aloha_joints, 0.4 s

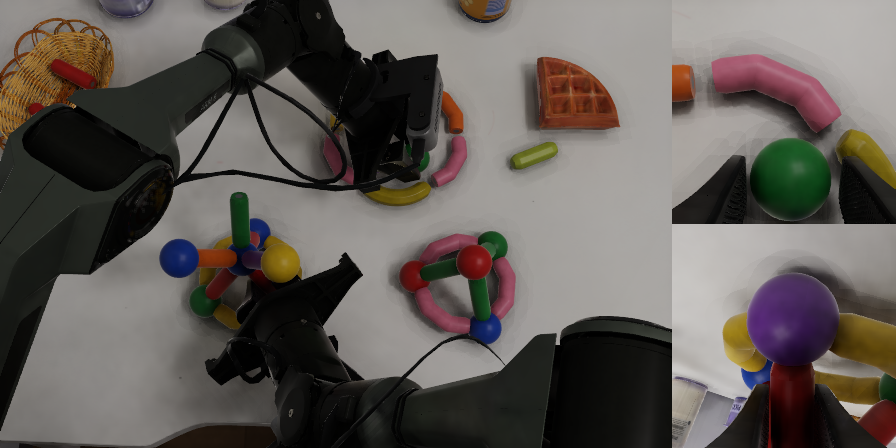R joints 76 123 -58 -94 38 -61, 222 81 49, 68 30 -67, -58 77 -25, 17. L joints -32 146 -112 -41 59 85, 376 -64 25, -17 -55 -82, -98 13 12, 40. Camera -2 4 805, 36 1 -93, 2 -100 -1
[-0.554, 2.541, -1.950, -0.713, 1.022, 1.480, 0.40, 1.333, 2.155, -1.018, -1.642, 0.671, -1.070, 0.17]

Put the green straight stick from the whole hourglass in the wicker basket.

[-0.530, 2.365, -1.875, -0.652, 1.112, 1.304, 0.46, 1.338, 2.155, -1.018, -1.640, 0.669, -1.074, 0.05]
